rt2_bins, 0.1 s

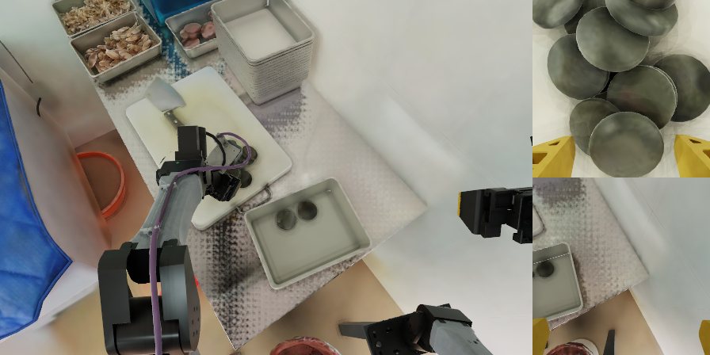R 176 -279 357, 63 -14 -76, -15 -99 5, 93. L 445 122 55, 36 -27 -89, -70 -71 -6, 60. Camera 93 85 750, 43 -10 -90, -22 -97 0

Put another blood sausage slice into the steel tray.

0 128 128 128 128 128 128 0 128 128 128 128 128 128 92
